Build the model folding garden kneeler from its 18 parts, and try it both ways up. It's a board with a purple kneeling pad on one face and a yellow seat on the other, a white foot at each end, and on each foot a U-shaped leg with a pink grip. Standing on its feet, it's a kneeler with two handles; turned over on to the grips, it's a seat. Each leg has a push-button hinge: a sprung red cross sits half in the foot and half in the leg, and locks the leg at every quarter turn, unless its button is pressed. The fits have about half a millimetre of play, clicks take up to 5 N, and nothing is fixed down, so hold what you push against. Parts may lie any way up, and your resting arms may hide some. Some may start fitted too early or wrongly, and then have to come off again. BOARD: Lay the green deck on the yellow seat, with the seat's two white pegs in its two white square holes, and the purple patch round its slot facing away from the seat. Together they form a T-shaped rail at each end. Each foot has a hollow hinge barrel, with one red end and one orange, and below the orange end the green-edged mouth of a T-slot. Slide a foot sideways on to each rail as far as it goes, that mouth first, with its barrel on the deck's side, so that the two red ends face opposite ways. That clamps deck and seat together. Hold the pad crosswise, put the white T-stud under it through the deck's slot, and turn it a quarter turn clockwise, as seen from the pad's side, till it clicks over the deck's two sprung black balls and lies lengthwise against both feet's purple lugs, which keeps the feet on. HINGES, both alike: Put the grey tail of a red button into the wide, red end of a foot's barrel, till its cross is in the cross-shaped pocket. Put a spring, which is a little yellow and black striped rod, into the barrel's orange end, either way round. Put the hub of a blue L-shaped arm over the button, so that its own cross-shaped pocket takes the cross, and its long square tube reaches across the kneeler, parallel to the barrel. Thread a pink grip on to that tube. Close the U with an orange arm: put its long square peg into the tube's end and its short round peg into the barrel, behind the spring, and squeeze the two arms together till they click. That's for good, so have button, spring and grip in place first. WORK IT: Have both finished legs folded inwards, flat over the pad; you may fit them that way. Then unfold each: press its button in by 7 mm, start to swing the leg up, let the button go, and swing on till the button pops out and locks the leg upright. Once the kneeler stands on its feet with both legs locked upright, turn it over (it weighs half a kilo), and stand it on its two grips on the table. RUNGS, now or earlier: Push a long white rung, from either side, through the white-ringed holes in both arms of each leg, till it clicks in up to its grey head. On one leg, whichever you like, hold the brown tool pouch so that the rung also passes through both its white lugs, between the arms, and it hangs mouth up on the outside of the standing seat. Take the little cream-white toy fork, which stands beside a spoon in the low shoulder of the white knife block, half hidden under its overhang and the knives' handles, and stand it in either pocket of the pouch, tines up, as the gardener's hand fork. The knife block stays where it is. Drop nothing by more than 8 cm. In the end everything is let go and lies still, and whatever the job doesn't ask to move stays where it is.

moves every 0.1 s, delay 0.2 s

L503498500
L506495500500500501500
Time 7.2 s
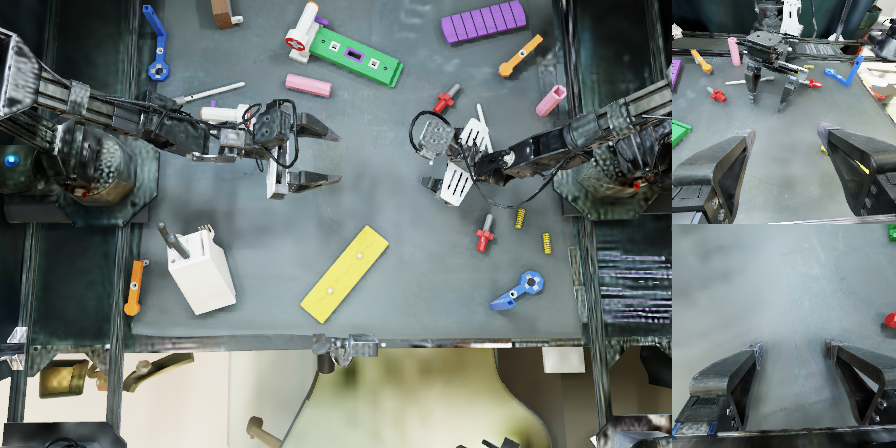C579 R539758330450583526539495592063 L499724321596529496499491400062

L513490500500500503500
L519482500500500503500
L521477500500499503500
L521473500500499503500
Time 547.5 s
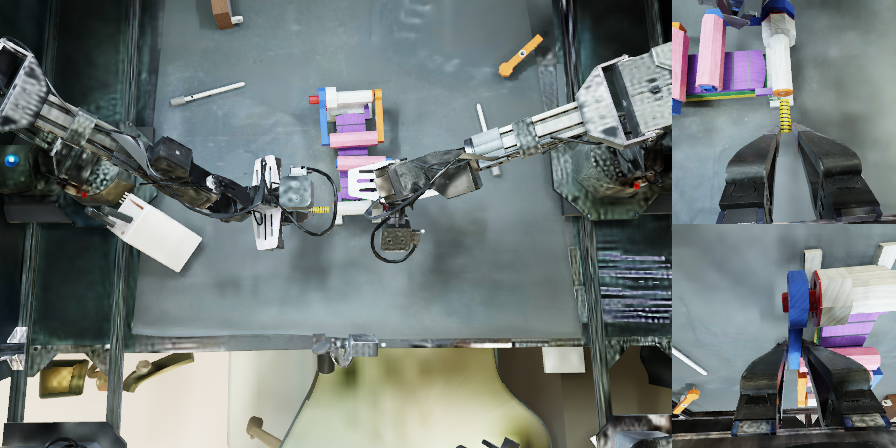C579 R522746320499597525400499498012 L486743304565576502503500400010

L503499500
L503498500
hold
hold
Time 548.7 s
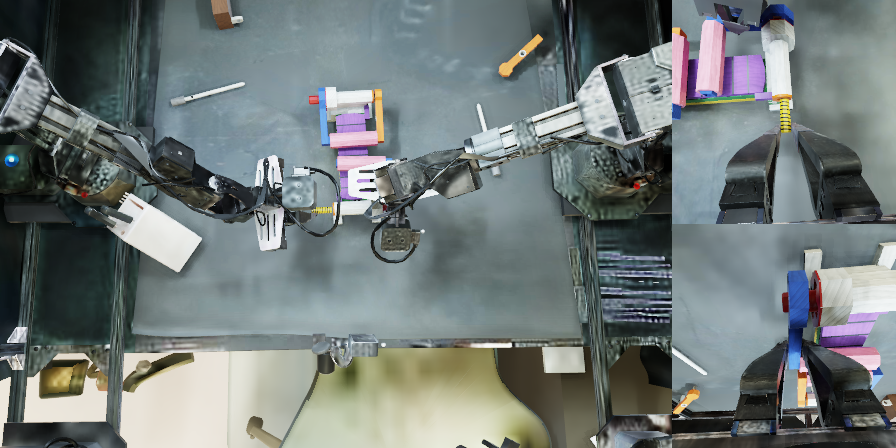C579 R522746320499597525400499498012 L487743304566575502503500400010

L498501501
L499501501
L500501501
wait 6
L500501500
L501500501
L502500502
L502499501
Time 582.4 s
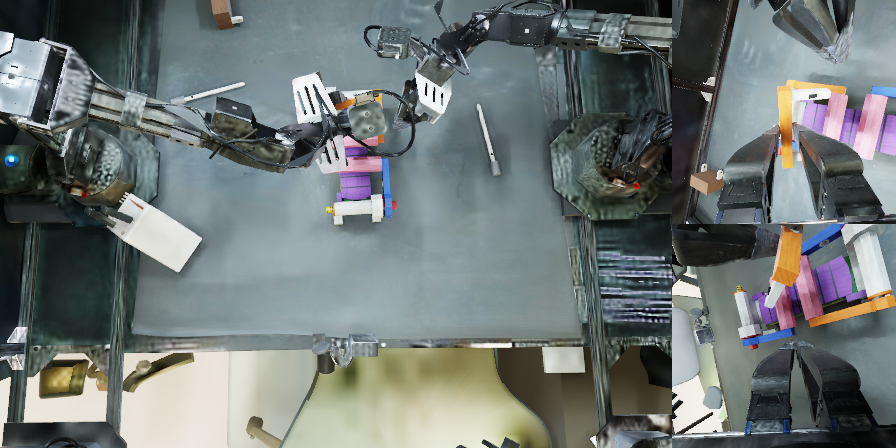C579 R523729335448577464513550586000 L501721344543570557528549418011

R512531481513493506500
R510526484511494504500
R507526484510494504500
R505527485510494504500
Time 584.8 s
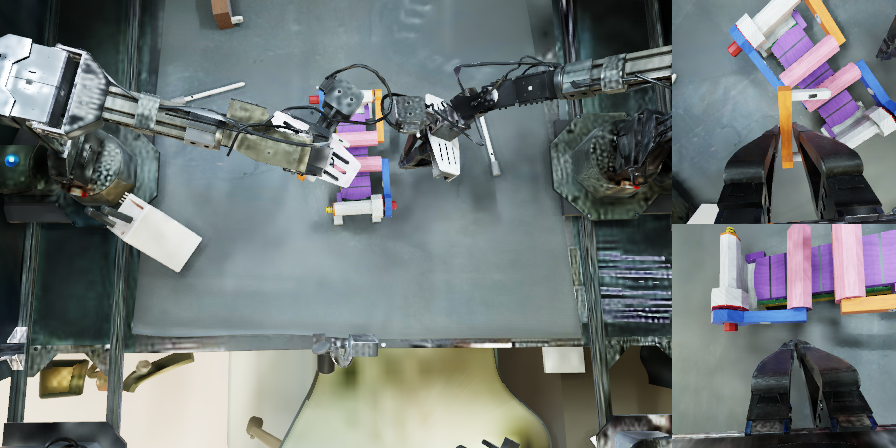C579 R526746324442578475492525596000 L489729324509595531586509449011

L481520483486481502490
L482519485486481502490
L484518486487481501490
L485516487487481501490
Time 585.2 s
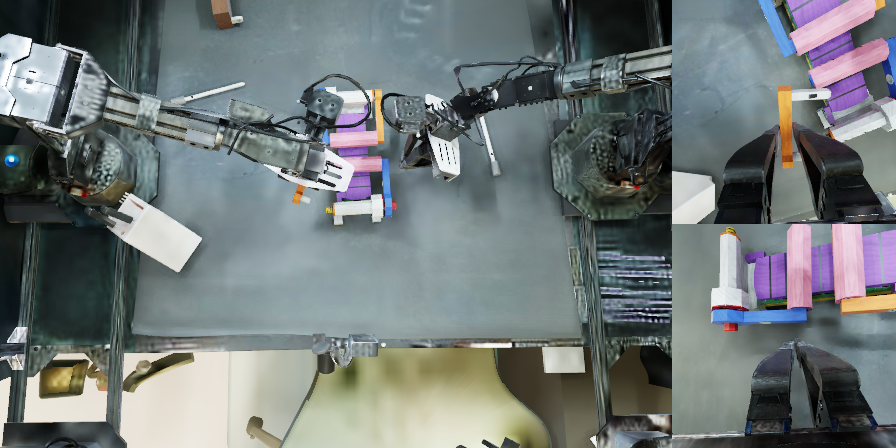C579 R526746324442578475492525596000 L484735317503598517595503468011

L489510492491487500490
L489509494491487501490
L490510494491487501490
L490509495491487501490
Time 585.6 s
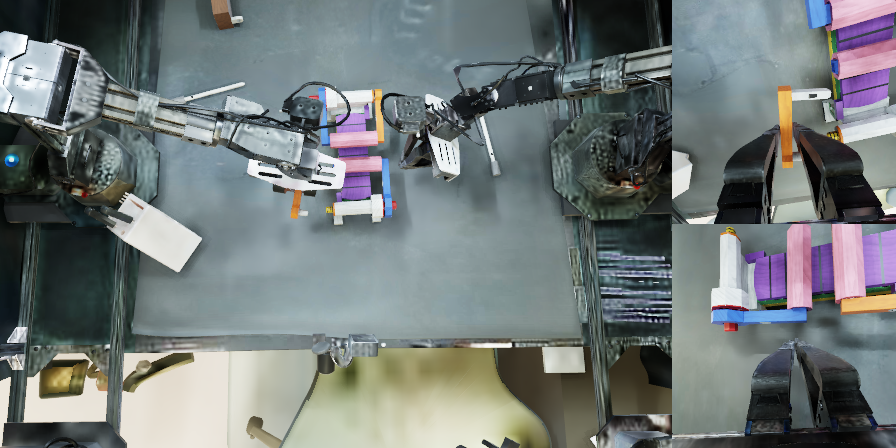C579 R526746324442578475492525596000 L481740312501600505599500486011

L494508498492489500490
L498507500493490500490
L500507501494491501490
L499506503496494501490
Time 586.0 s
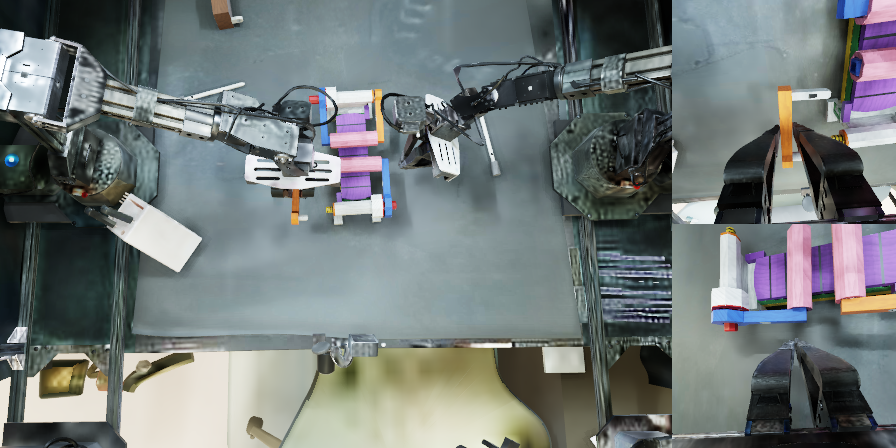C579 R526746324442578475492525596000 L480743310501600496600499499011

L499506503498496502490
L500506504499497502490
L502505504
L502503503
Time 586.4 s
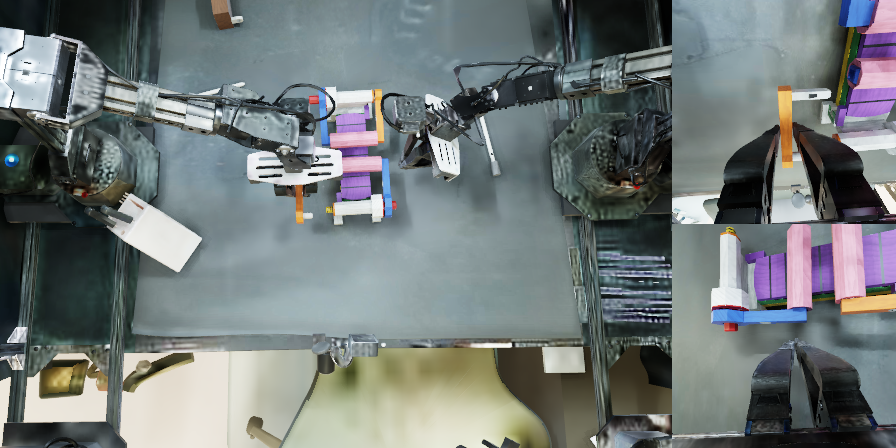C579 R526746324442578475492525596000 L481743311502600493600498504011

L500502502
L499502502
L499502501
L499502502
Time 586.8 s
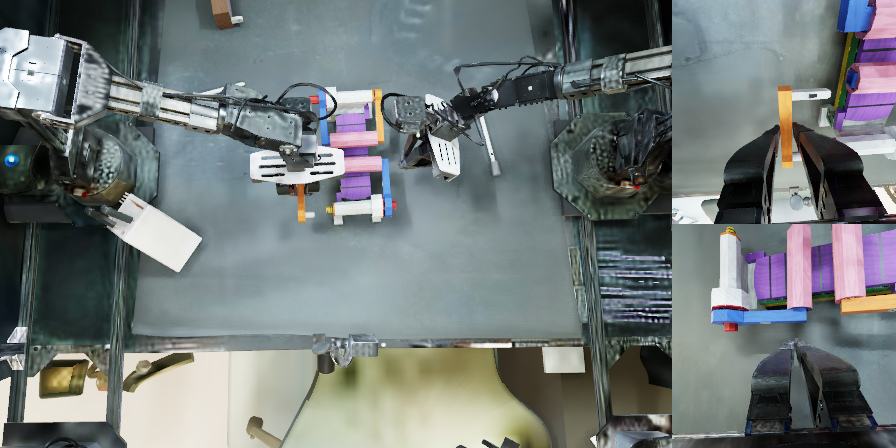C579 R526746324442578475492525596000 L482744312502600493600498505011

L498503502
L499502502
hold
L499502499
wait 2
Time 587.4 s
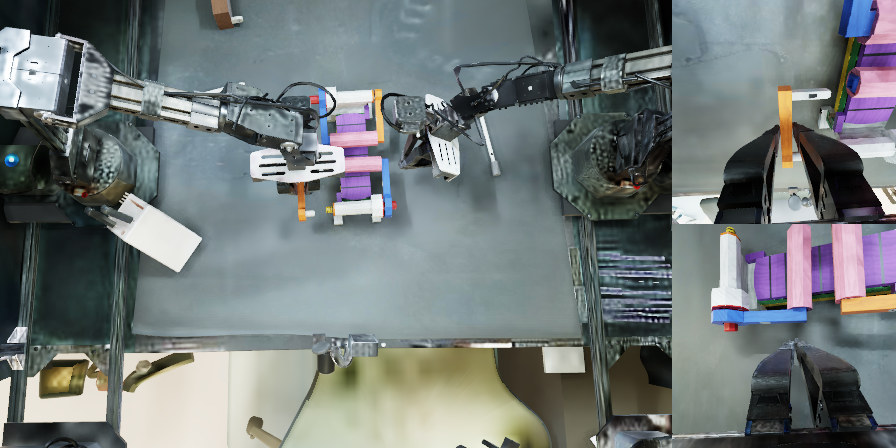C579 R526746324442578475492525596000 L482744312502600492600499506011

hold
R499500500
R498500500
R494500499
R493501499
R493500499
R494501499
R494501499
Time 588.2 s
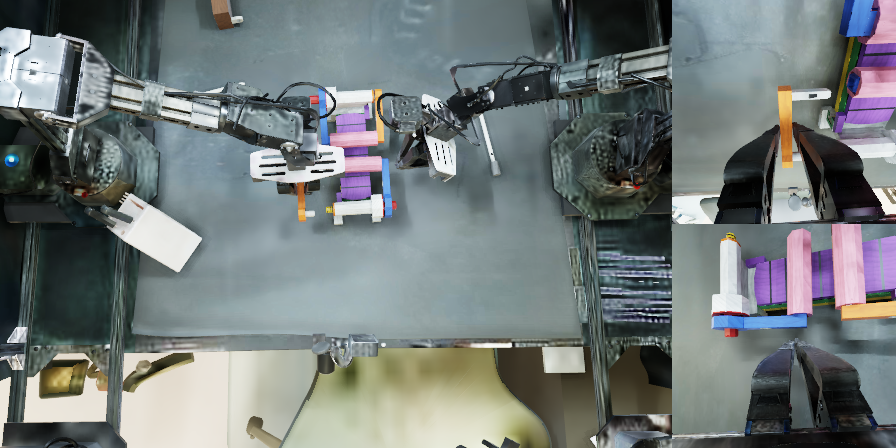C579 R525746324442577475492526596000 L482744312502600492600499506011

R494501500
R496500500
R496500500500501500500
R497501499
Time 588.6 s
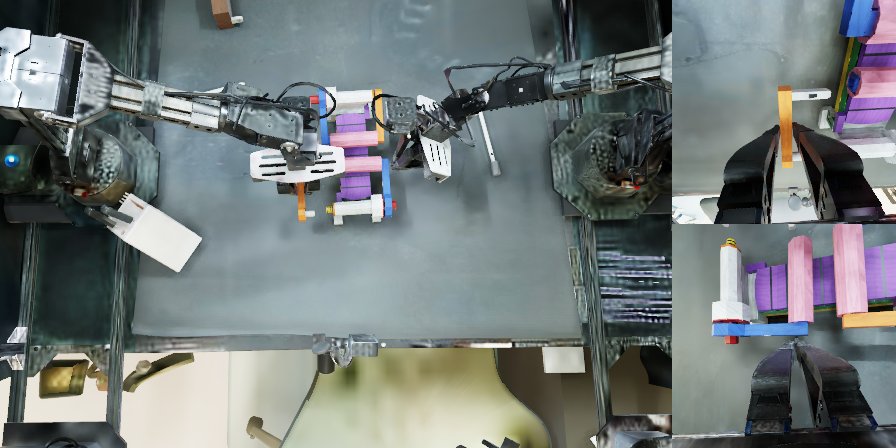C579 R523746323442577475492526596000 L482744312502600492600499506011

R497500499
hold
hold
hold
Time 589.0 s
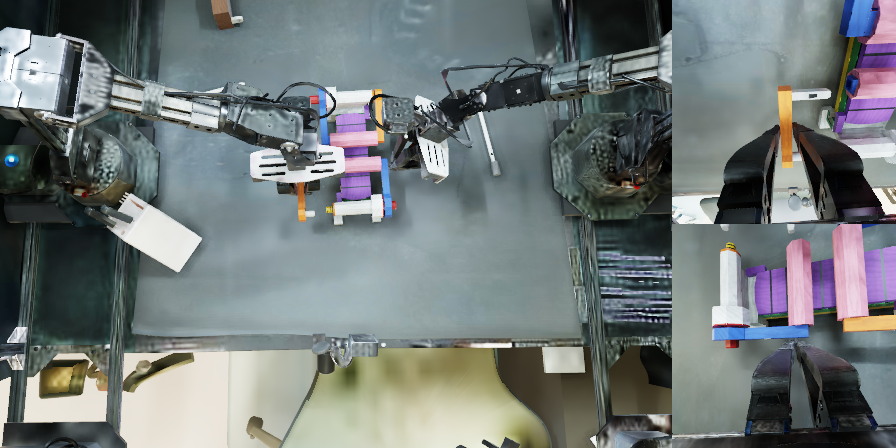C579 R522746323442578475493526596000 L482744312502600492600499506011

hold
L500500501
L501501501
L503501503
L504502504499500500490
L505501504
L507500505
L508498503
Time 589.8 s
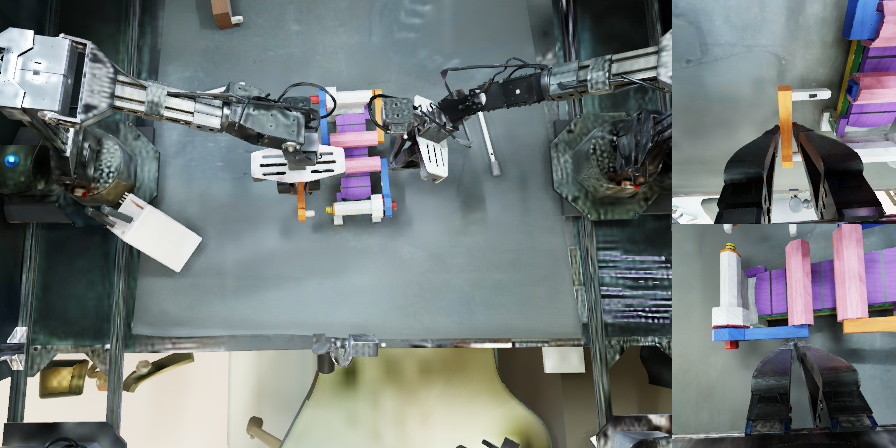C579 R521746323442578475493525596000 L482746313500600492600500506011

L508498502
L507497501
L506497501
L505497501
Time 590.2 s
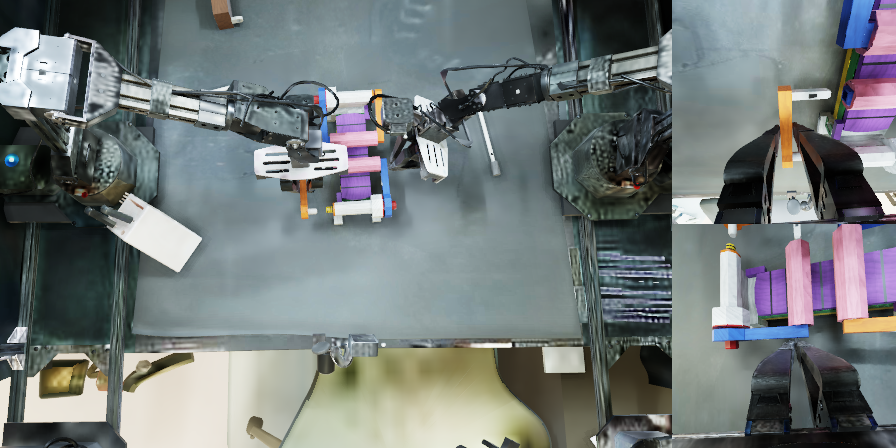C579 R521746323442578475493525596000 L483746314500600491600500506011

L505497501
L504497500
L504497501
L504497500
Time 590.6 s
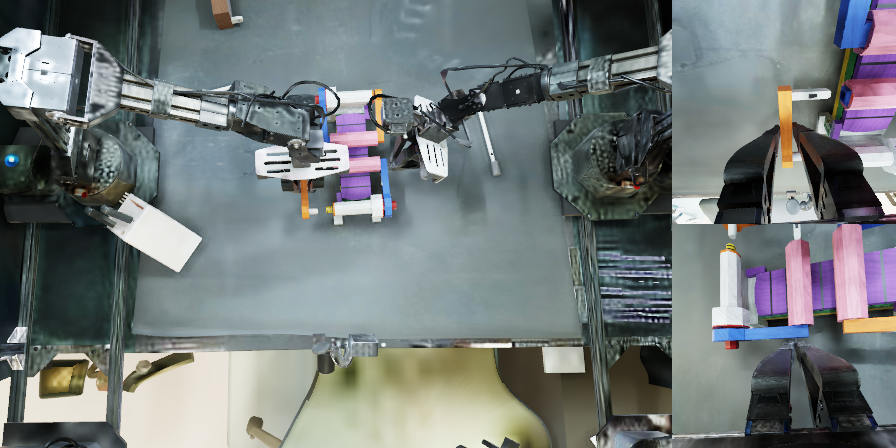C579 R521746323442578475493525596000 L484746314500600491600500506011

L502499501
hold
hold
hold
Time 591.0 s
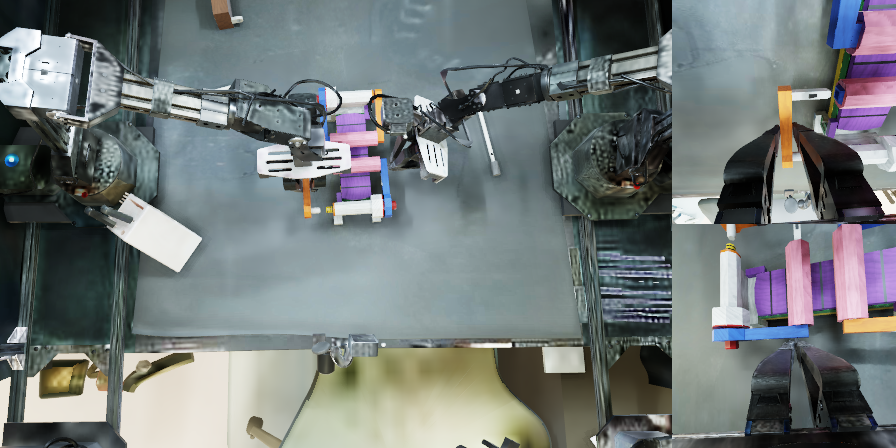C579 R521746323442578475493525596000 L485745314501600491600499506011

hold
L499500500
L498500500
L497500499500500499490
L497500499
L496499499
L497498499
L498498499
L499498499
L500498499
hold
hold
L500498499
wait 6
L500499500
L501498500
L503498500
L505498500
L506499499
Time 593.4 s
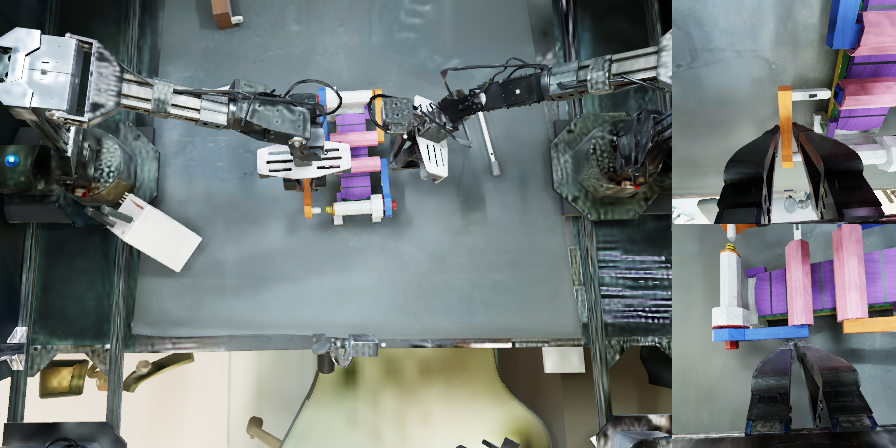C579 R521746323442578475493526596000 L485745314502600491600499506011

L506500500
L506502500
L506503500
L506504501
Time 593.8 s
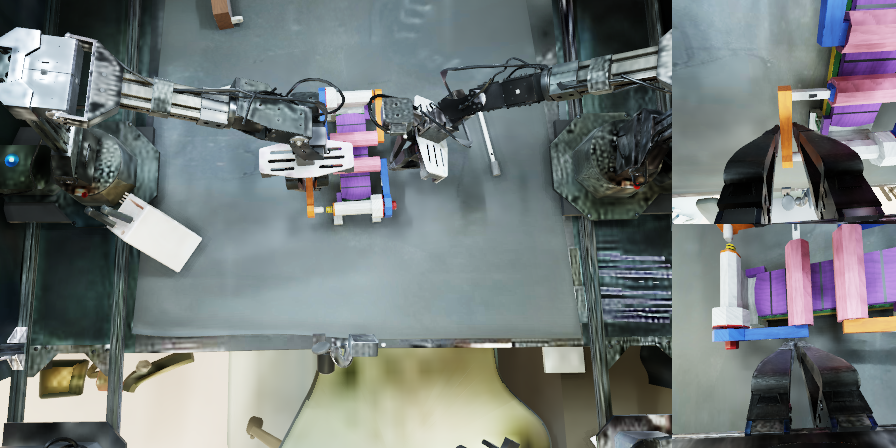C579 R521746323442578475493526596000 L486744314503600491600498506011

L508504500
L507505501
L506505501
L504504501
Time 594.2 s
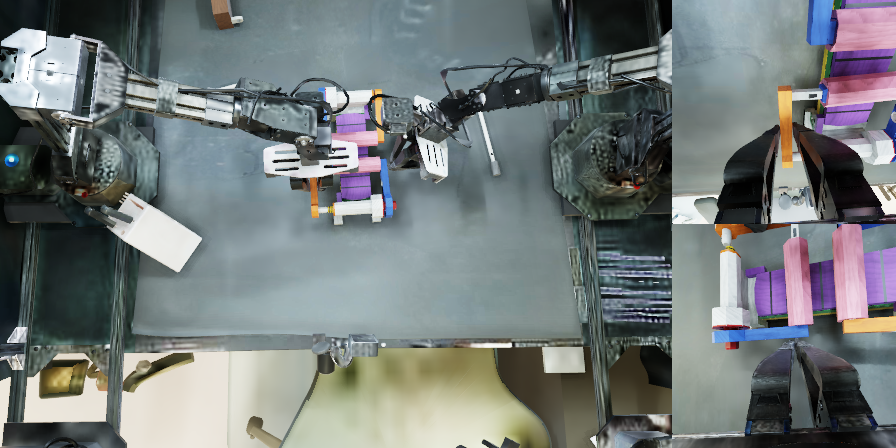C579 R521746323442578475493526596000 L488744314503600491600497506011

L502504501
L502504501
L501504501
L500503501
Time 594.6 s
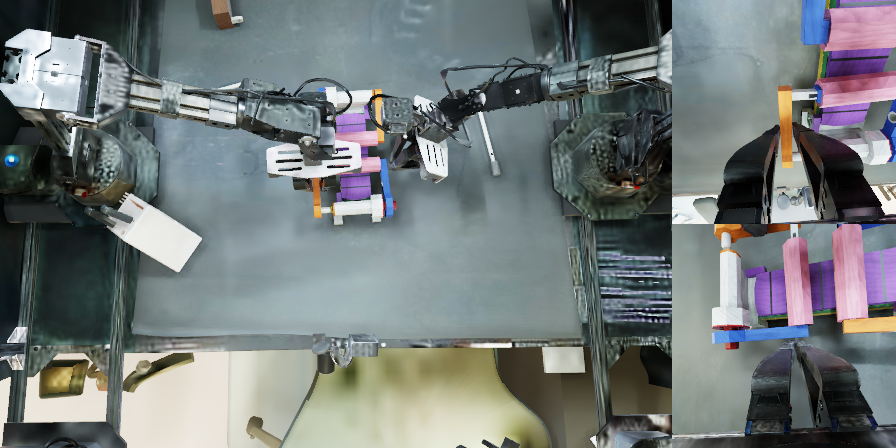C579 R521746323442578475493526596000 L489744314503600491600498506011

L501503501
hold
hold
hold
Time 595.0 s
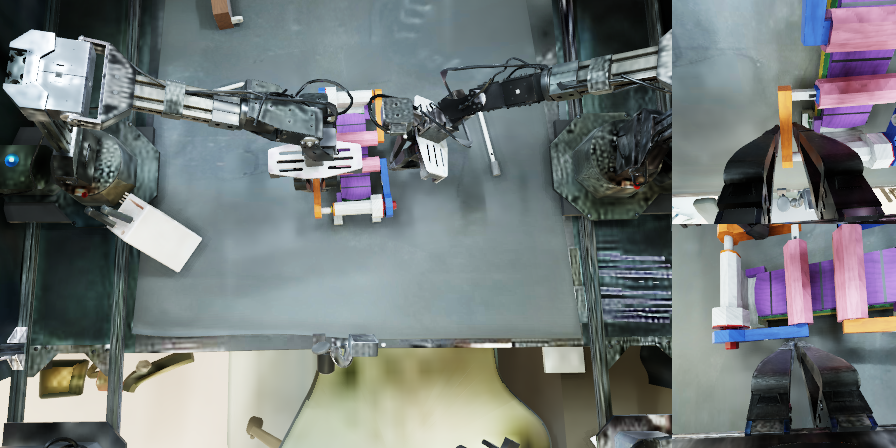C579 R521746323442578475493526596000 L489745314502600491600499506011

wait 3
L501500501
L503500501
L504500501
L504501501
L505500501
L506500501502500499490
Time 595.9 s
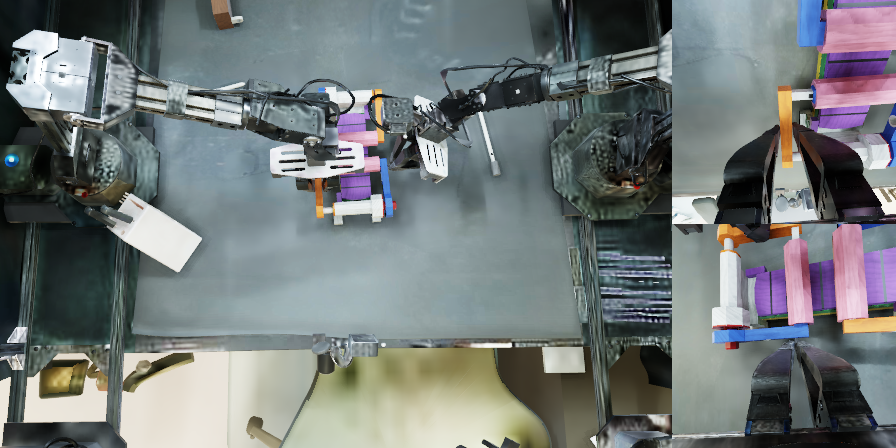C579 R521746323442578475493526596000 L490745314502600491600499506011

L505500501
L505499501505500500490
L505498500507500500490
L504498500508501500490
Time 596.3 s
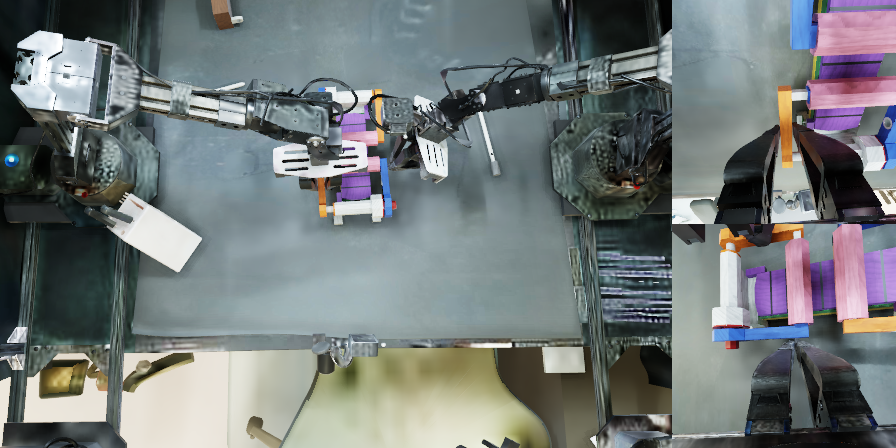C579 R521746323442578475493526596000 L492745314502600492600499507011

L505497500507501500490
L506498500505501500490
L509499500504501499490
L512499500503501498490
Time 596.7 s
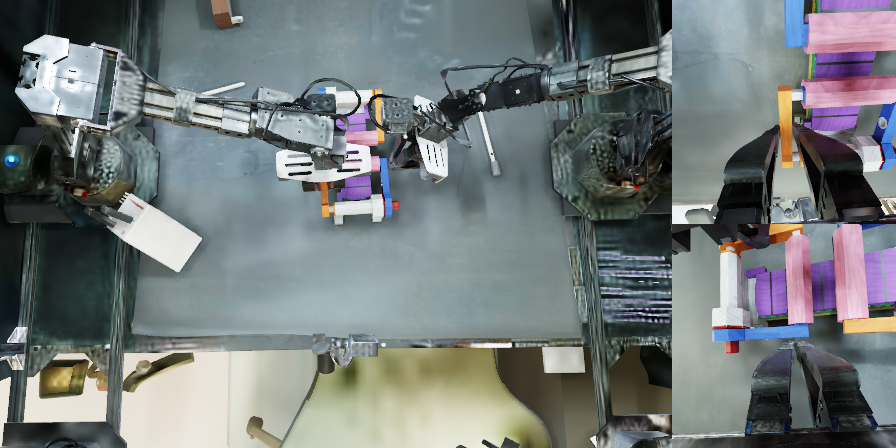C579 R521746323442578475493526596000 L492744314500600499600500507011

L513498500
L510499501
L509498501
L511499501
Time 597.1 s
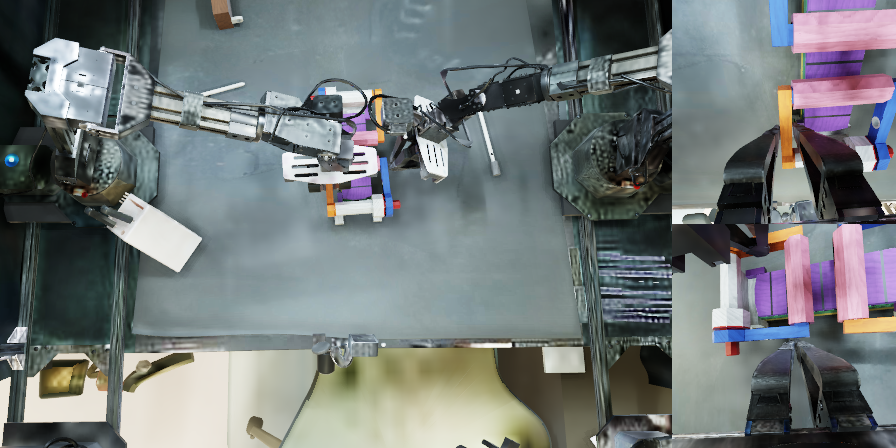C579 R521746323442578475493525596000 L495744314500600501600500506011

L500500500500500500490
hold
hold
hold
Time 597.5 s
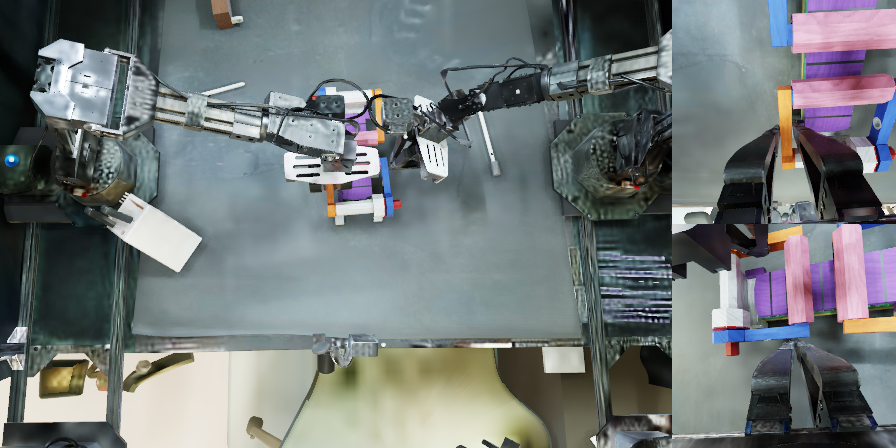C579 R522746323442578475493525597000 L495744314498600501600502506011

R503500499 L500499500
R506501500 L498499500
R510500500 L497499500
R511499501 L495500500
R511499501 L495499500
R510499502 L494498501
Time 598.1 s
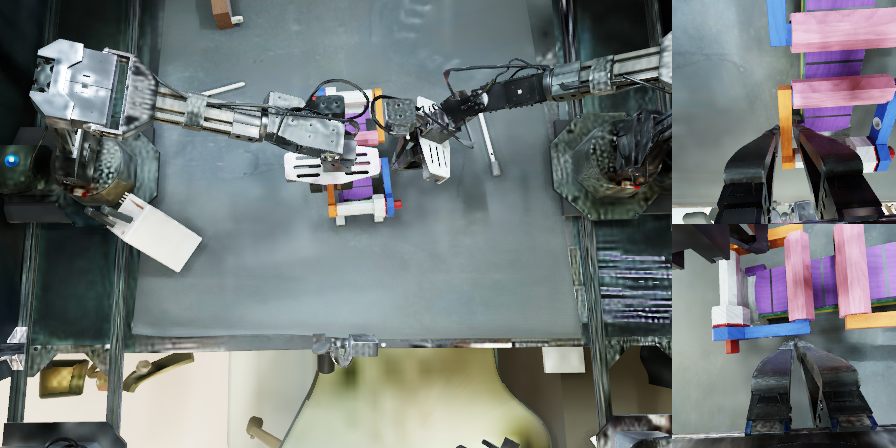C579 R523746323442578475493526596000 L495744314500600501600500506011

R509499503 L495499501502500501490
R509500503 L494498500
R507500503 L495498501505500501490
R505500502 L495497501507501501490
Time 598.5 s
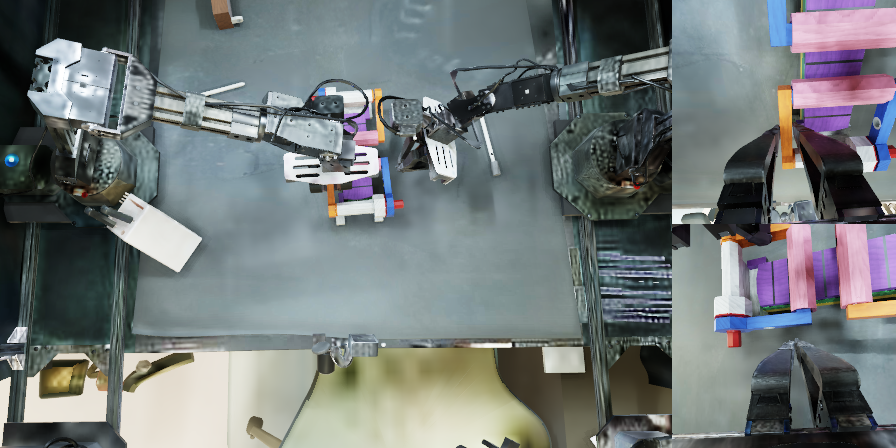C579 R525746323442578475493526596000 L495745314500600501600500507011

R504499502 L495496501508501502490
R504500502 L495496501508501502490
R504500502 L496498500505501501490
R503500502 L498499500502501500490
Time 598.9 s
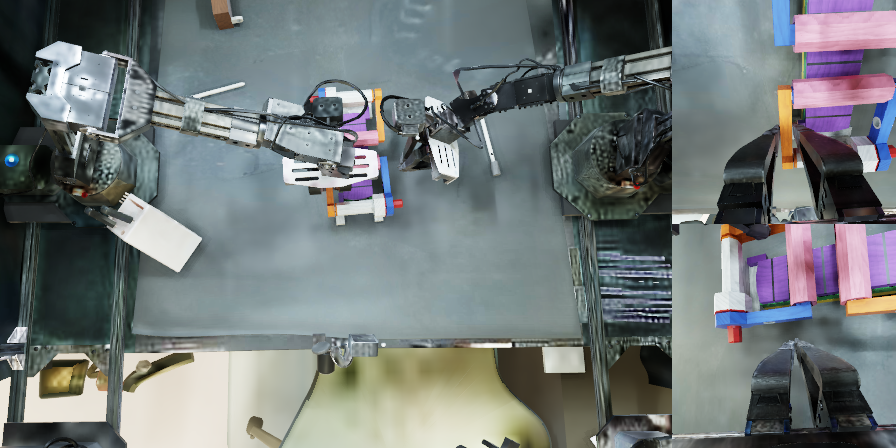C579 R526746323442577475493526596000 L495744314499600507600500507011

R502500502 L499500500499501500490
L497500501
L498500501
L497500500
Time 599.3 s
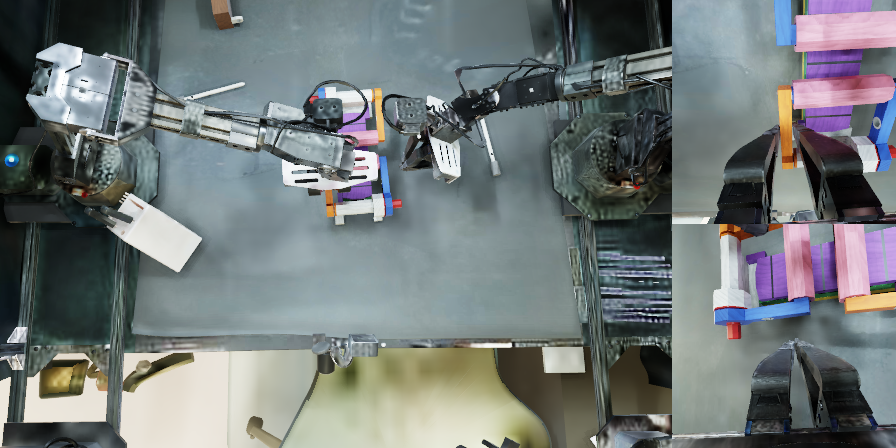C579 R527746323442578475493526596000 L494744314499600509600501507011

L497500500
L497500500
L498499500
L498499500
L498499500
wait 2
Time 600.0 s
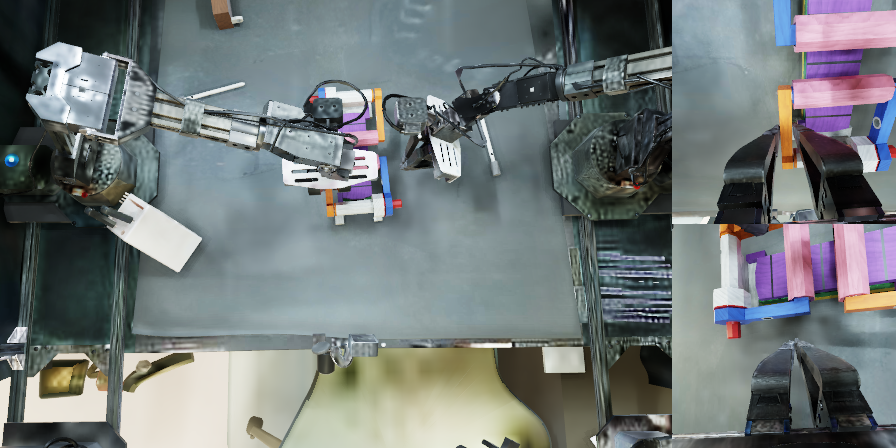C579 R527746323442578475493526596000 L494744314499600508600500507011

hold
L499499500499500500514
L500500500499500500511
L500499500500499500508
L501498500
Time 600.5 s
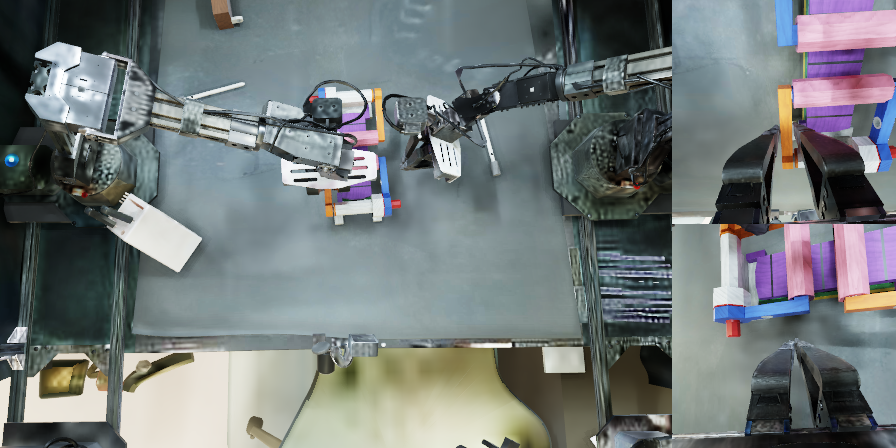C579 R527746323442578475493526596000 L494744314498600508600501506017

L502498500
L502499500
L502499500
L502498500
hold
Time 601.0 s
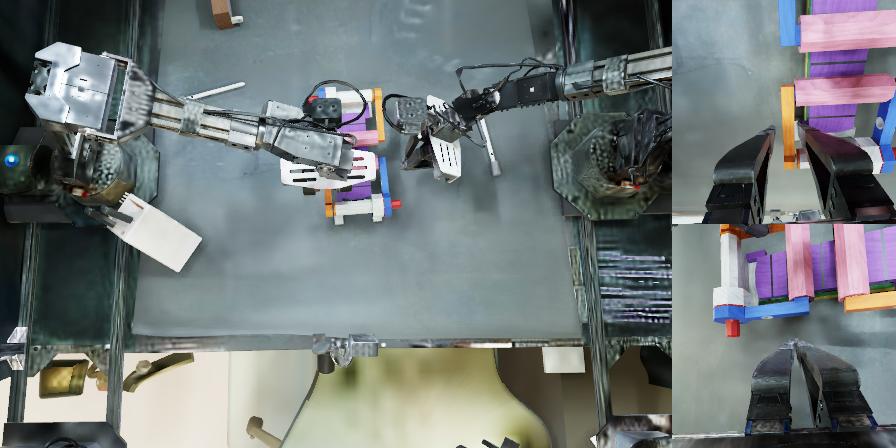C579 R527746323442578475493526596000 L493744314498600508600502506021

hold
R509494500 L501495500
R518489501 L502490499
R529484501 L502484498
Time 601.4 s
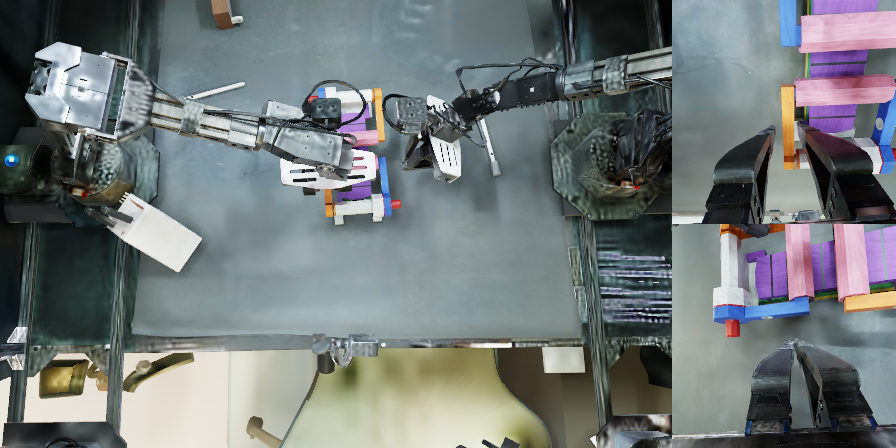C579 R527746323442578475493526596000 L493744314498600508600502507021

R535482500 L503480498498500499500
R538481501 L502478498
R527489501 L502484499
R527490498502499499500 L502484501494501498513
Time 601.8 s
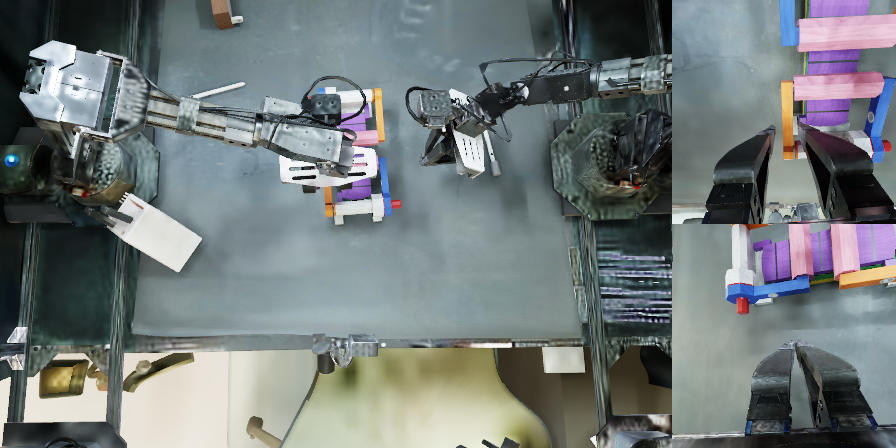C579 R537740324441577475493526596000 L494739314498600508600502508021

R532488497503499498500 L502484503489501498513
R528488497503499499500 L503484504490500498507
R511499490509499499500 L502484506487499497500
R497510483514499499500 L502483505482499497500
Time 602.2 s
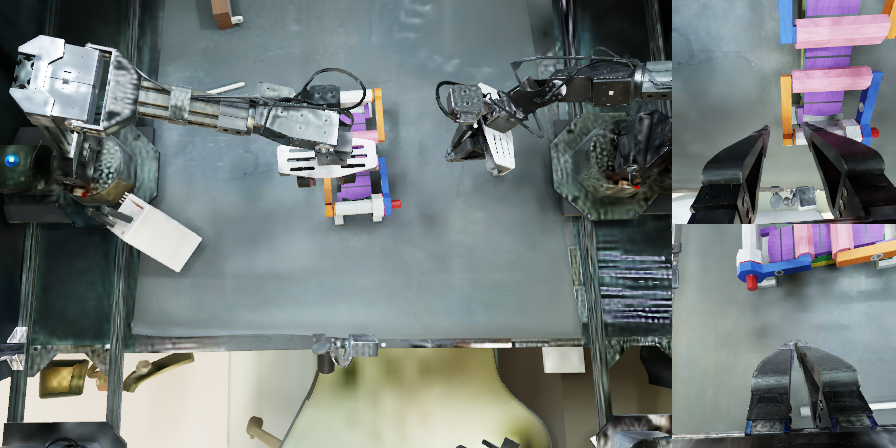C579 R547734324441577477493524597000 L494734315499600501600501507033

R487514475518496500500 L501492504484499497500
R487512479515494501500 L500499503490499499500
R486512483515494500500 L499505498493500499500
R486510487513496500500 L498505494495501500500
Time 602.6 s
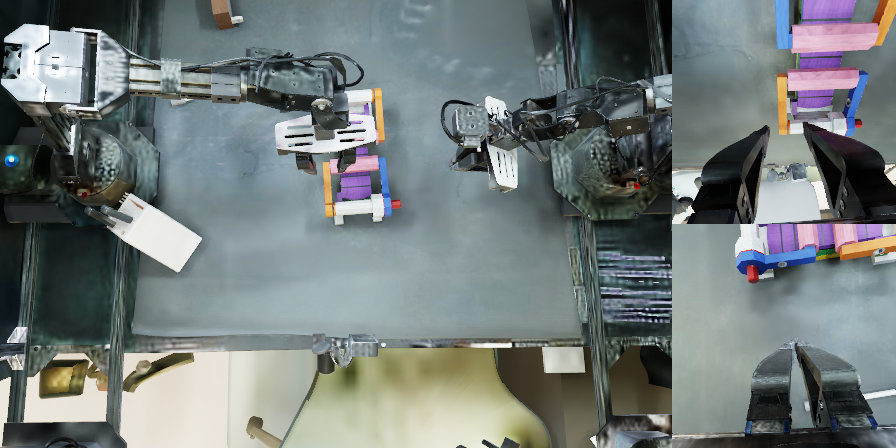C579 R547736320442581489496510599000 L494730318503599484600498509033

R487504488509495502500 L499504496497501500500
R484505486511495502500 L499506498
R486505488509497501500 L499505498
R484506482512495501500 L499507497
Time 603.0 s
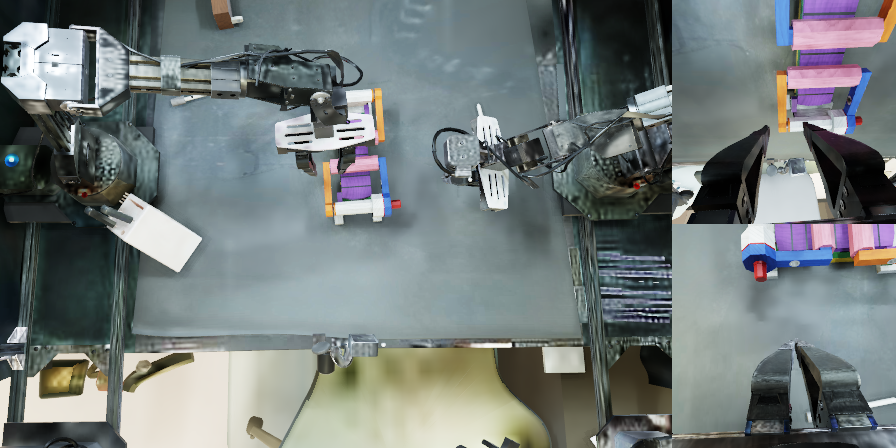C579 R544740317442582499495498600000 L494730317504598480600497509033

R483507483513495501500 L498509497
R482507483513495501500 L498508497
R482505485511495501500 L498507498
R484504488508497501500 L499506498
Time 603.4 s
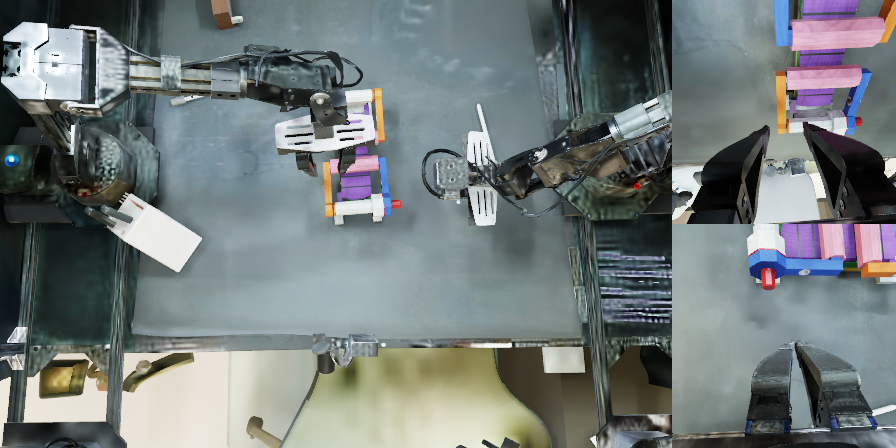C579 R540743313442581508494485599000 L494731317505598480600497509033

R487503490506498501500 L498505498
R489502490505498501500 L498506497
R490502491504498500500 L498506497
R490500492503498501500 L498505498
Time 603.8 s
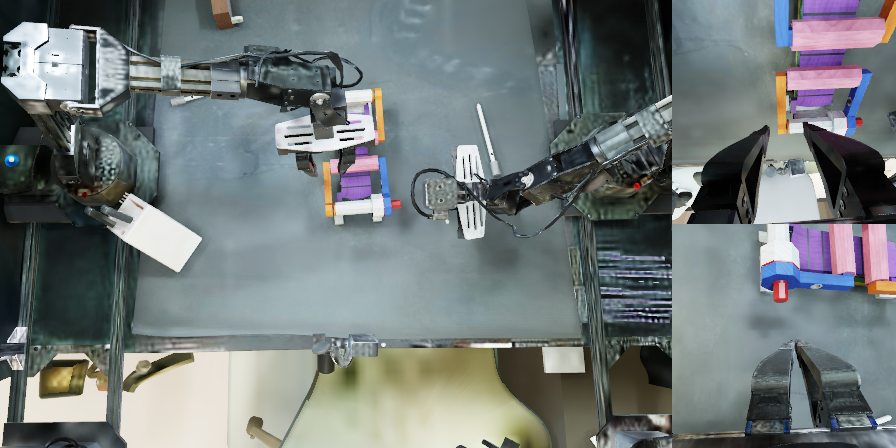C579 R536745311441579515492476597000 L494731317505598480600497509033

R490500493 L499504498
R490499493 L499503499
R491499493 L499503499
R493499494
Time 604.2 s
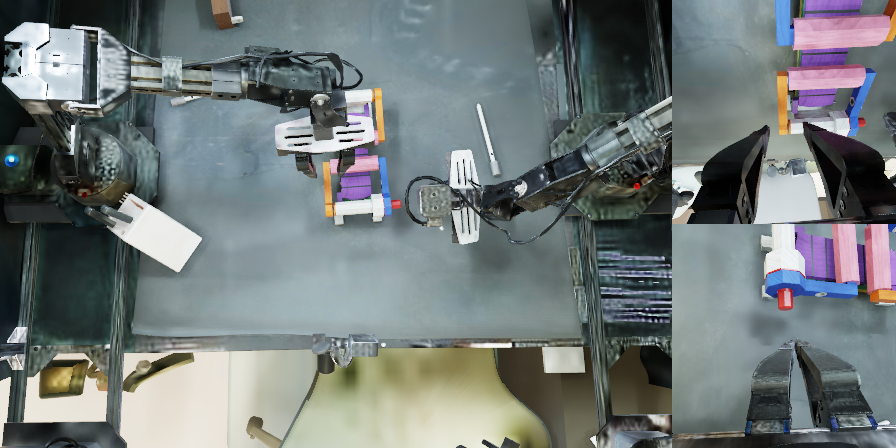C579 R534746310441579517491473596000 L494732317504598479600497509033

R495499495
R495498495
R496499495
R496499495
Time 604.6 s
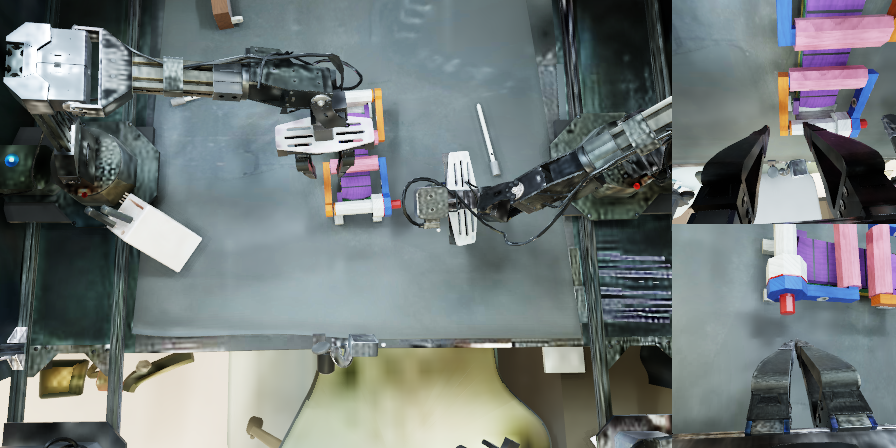C579 R533746309440579517491473596000 L494733317504598479600498508033

R497499496
R498499497
hold
hold
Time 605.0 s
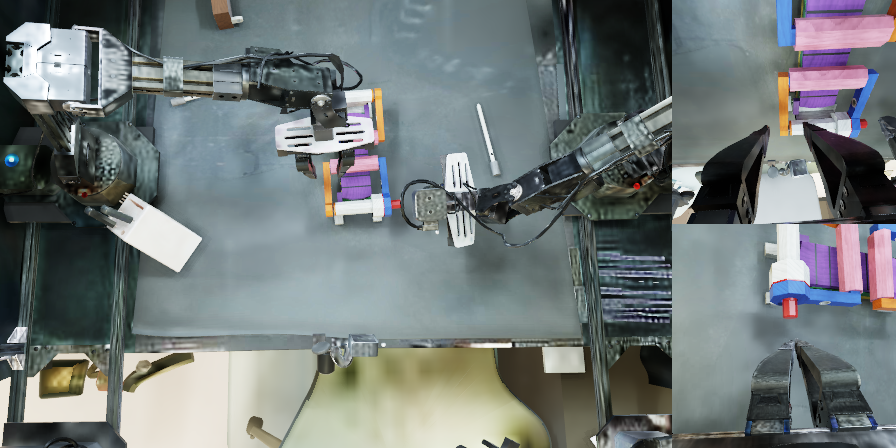C579 R532746308440578516491473596000 L494733317504598479600498508033

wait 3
L500504500499500500500
L500507499497501500500
L499515498496501501500
L499518499495501502500
L500515501496501501500
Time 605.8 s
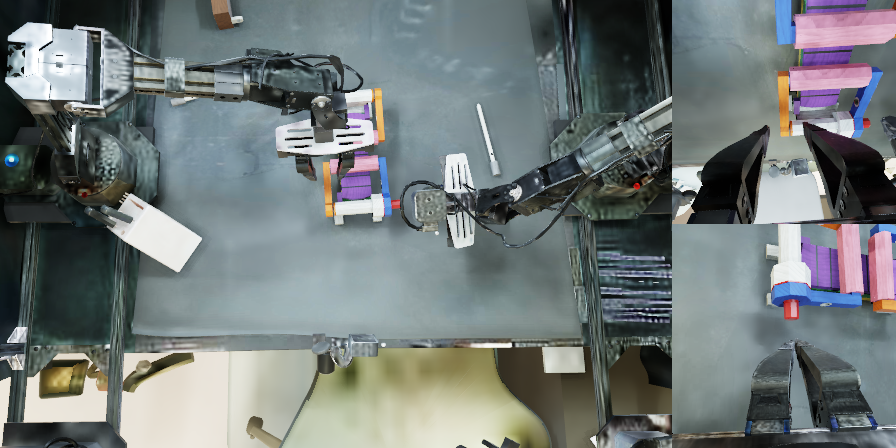C579 R532745308440578516490473596000 L494734316504597477600498507033

L500512500497500501500
L500511500
L500510499
L500507499
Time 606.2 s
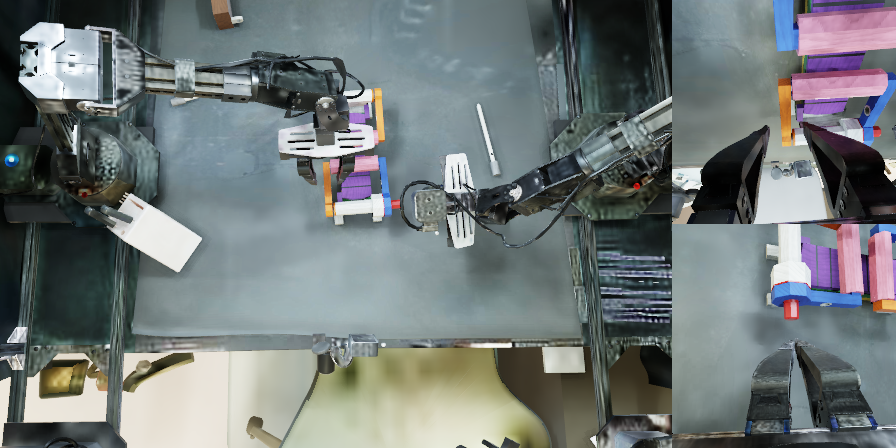C579 R532745308440578516490473596000 L494739315502596473600499505033

L499507499
L499508498
L499508497
L500506498
